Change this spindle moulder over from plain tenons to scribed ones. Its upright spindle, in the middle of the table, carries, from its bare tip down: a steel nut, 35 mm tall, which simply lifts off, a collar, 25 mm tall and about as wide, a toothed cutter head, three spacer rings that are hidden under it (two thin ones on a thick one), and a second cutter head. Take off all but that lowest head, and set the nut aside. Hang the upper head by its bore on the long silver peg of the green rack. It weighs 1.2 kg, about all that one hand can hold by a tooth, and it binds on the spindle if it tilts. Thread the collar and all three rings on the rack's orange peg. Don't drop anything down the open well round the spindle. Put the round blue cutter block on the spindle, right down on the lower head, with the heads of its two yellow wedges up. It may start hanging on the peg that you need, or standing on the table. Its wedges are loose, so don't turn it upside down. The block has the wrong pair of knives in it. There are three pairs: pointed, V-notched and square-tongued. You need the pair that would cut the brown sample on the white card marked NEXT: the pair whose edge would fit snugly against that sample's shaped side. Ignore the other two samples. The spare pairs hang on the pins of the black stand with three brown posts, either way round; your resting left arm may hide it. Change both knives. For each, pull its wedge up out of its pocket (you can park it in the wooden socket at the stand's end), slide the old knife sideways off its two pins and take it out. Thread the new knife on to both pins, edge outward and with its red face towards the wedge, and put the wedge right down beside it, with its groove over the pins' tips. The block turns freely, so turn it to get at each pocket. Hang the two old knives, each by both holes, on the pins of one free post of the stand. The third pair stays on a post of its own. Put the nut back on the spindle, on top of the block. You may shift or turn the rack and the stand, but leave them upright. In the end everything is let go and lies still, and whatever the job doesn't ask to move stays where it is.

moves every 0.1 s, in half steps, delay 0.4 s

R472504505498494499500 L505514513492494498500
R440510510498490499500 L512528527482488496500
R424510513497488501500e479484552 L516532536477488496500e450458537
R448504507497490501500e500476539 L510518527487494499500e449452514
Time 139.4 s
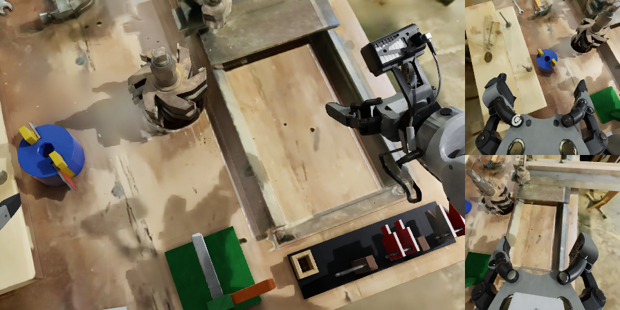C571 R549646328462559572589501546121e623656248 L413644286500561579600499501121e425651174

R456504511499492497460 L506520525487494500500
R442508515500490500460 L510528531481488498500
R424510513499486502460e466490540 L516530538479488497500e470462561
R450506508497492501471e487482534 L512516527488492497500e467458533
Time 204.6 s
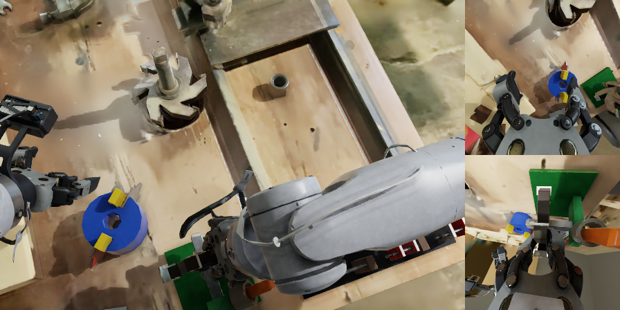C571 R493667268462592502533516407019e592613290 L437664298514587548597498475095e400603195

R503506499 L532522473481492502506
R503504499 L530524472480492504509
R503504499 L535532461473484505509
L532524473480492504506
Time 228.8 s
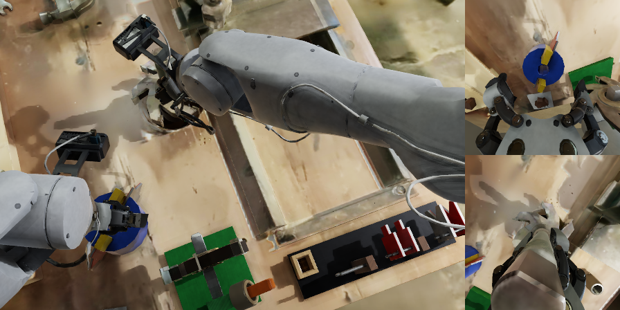C571 R470681348454581537562500578033e560598286 L450676283501599515600500495119e404596211

R500490500
R500490500
R500494500
hold
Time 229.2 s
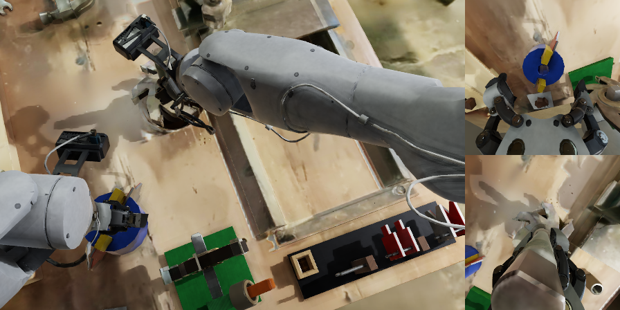C571 R470681348454581537562500578033e560598286 L450676283501599515600500495119e404596211

hold
hold
R500488500500500500505
R497478501
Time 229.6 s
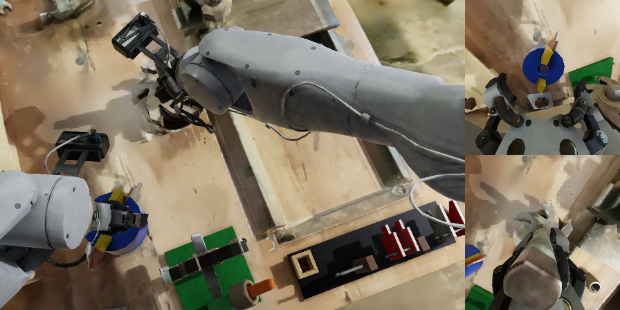C571 R470680348454581537562500578033e560597286 L450676283501599515600500495119e404596211

R497470501
R497466501
R498464499
R499464502
R500464500
R500462500
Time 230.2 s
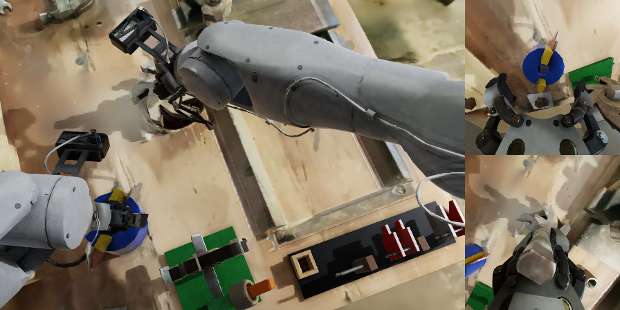C571 R470676348454581537562500578033e561594286 L450676283501599515600500495119e404596211

R497462501
R499464502
R499464502
R499464502
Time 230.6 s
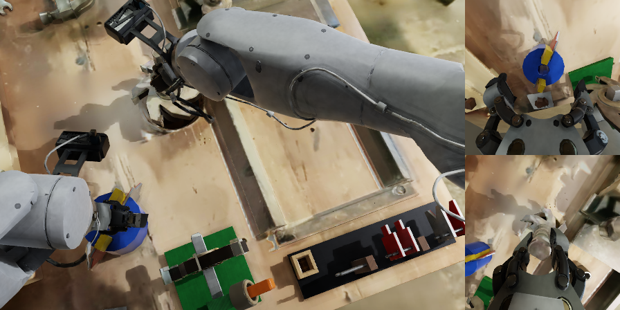C571 R470669348454581537562500578032e562590286 L450676283501599515600500495119e404596211

R499464502
R500464500
R500462500
R500462500
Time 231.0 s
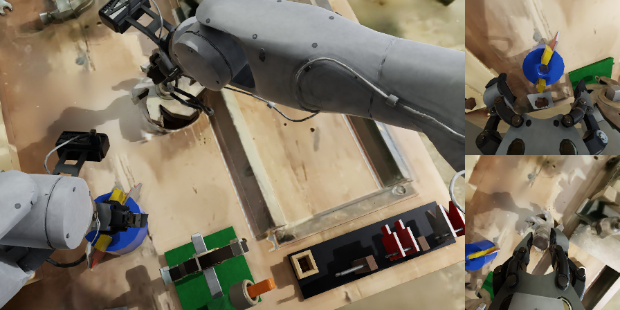C571 R470662348454581537562500578032e563587286 L450676283501599515600500495119e404596211

R499458502
R500452500
R513460475497494507500
R528470453493490515500
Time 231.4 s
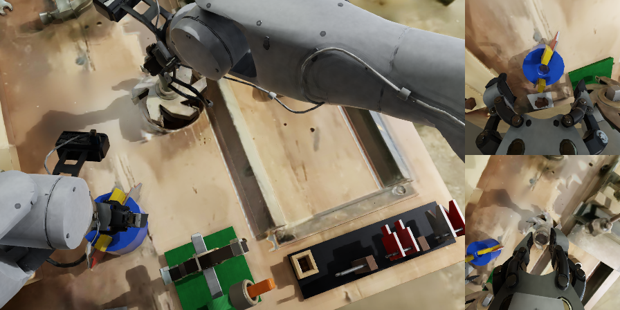C571 R470655348454581537562500578032e564583285 L450676283501599515600500495119e404596211

R533482458494492513500
R533490456493492515500
R535498443492488518500
R542504438490488517500
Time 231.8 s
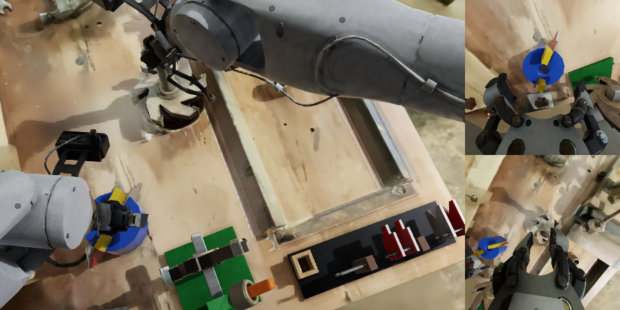C571 R471648344450580534560503580032e569578285 L450676283501599515600500495119e404596211

R528502462495494511500
R526500461494494513500e561516501
R531500446493490516500e575522499
R542506438491490520500
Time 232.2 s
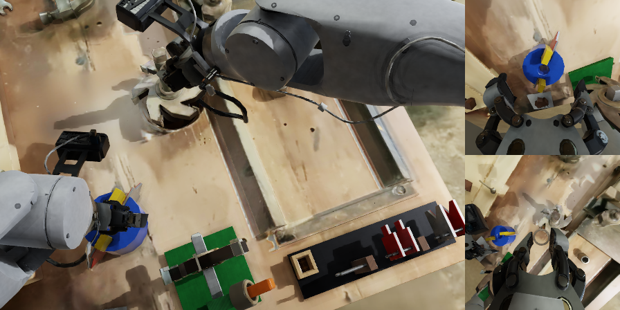C571 R477647334439575526553514584032e584576286 L450676283501599515600500495119e404596211

R529506460494494513500
R529506460494496513500
R532506449492494518500
R543510436489492519500
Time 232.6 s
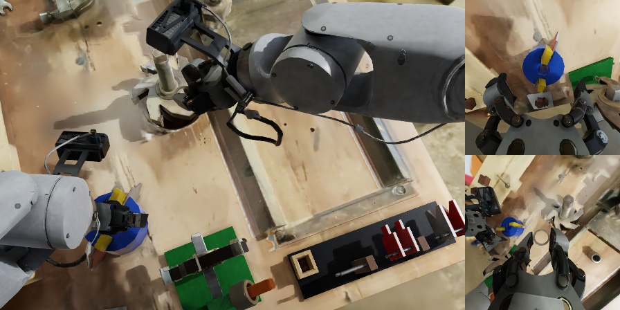C571 R483646324430569518546523586032e597578286 L450676283501599515600500495119e404596211

R531508461494496513500
R529506460494498513500
R535506448494496517500
R544512437491496520500
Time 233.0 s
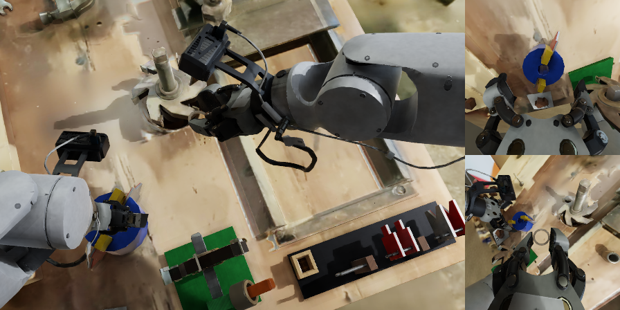C571 R488646315423563513539530587032e608581285 L450676283501599515600500495119e404596211

R529508460492498512500
R529508460494498513500
R532504449495498520500
R543512436491498520500
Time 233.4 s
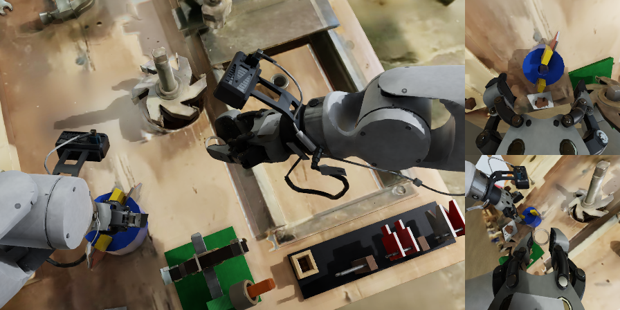C571 R495647304415553507531539587032e620586281 L450676283501599515600500495119e404596211

R530508459492498512500
R529506460494500513500
R534504450495500520500
R543510436492500523500
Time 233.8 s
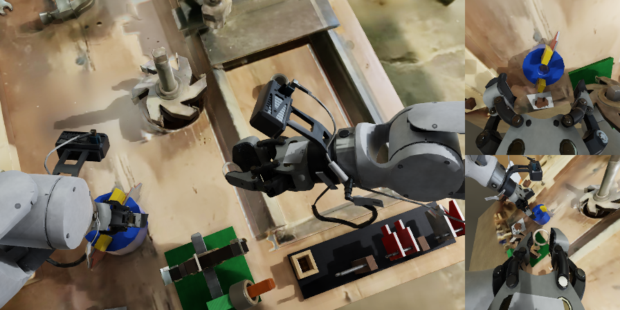C571 R501648294409542503524545586032e630591275 L450676283501599515600500495119e404596211

R529510460494502513500
R529508460494502513500
R535504448497502521500
R543510436494502522500
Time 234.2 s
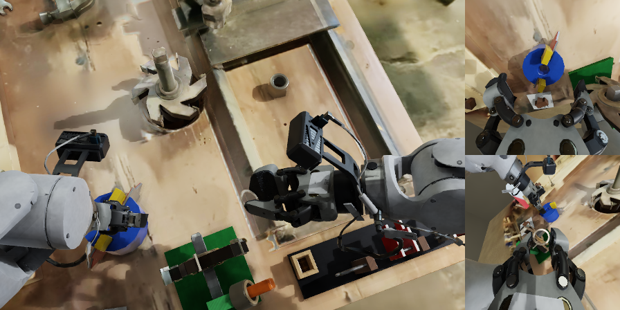C571 R507648284405531501517550585032e638597269 L450676283501599515600500495119e404596211

R527510460494502513500
R525510461494502513500
R524510452496502518500
R526514448495502515500
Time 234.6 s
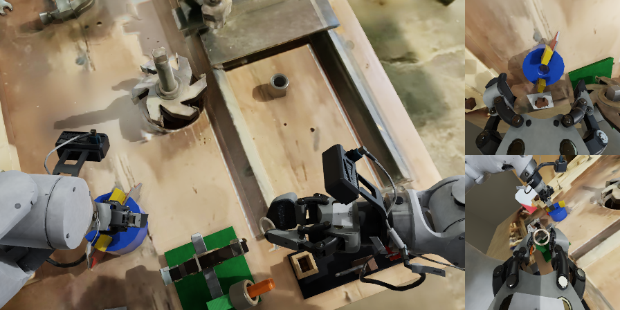C571 R513649274402518500510553584032e645602260 L450676283501599515600500495119e404596211

R522514457497502512500
R513508477497502507500
R499516488
R489518491
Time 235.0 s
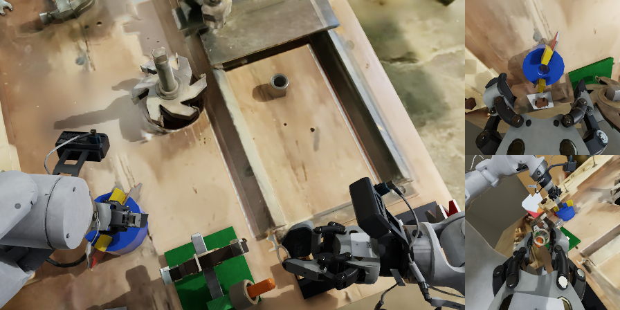C571 R518650266400507501505555583032e649605254 L450676283501599515600500495119e404596211

R488522488
R490518489
R491516491
R493514492
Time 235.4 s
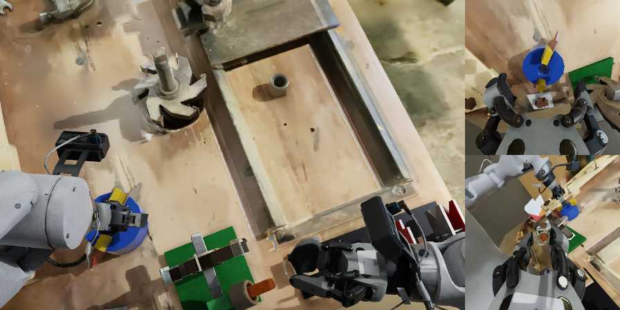C571 R520651262400502503504556583032e649606253 L450676283501599515600500495119e404596211

R493514492
R492514494
R493512492499500502500
R495508496
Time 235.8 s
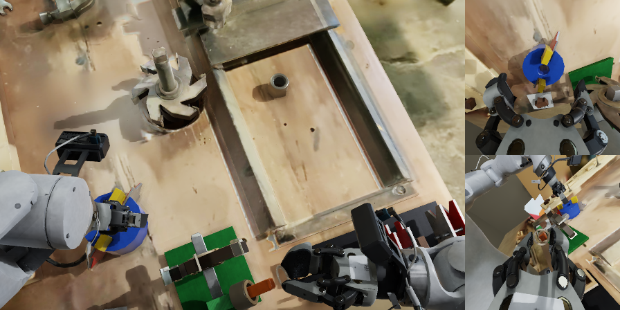C571 R518654260400503502503556582032e646607258 L450676283501599515600500495119e404596211

R499506497
hold
hold
hold
